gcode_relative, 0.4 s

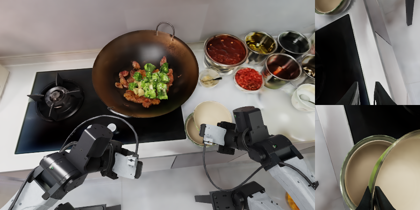R 224 -211 146, 42 38 -82, 90 -27 34, 4. L 173 79 182, 19 -58 -79, -89 24 -39, 18. Camera 45 3 783, 45 -5 -89, -11 -99 0

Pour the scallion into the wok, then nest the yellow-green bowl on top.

T1 G91 G1 X-0.5 Y-1.0 Z-5.6 A-0.2 B0.1 C0.3 S0.0
T2 G91 G1 X0.0 Y0.0 Z0.0 A0.0 B0.0 C0.0 S18.6
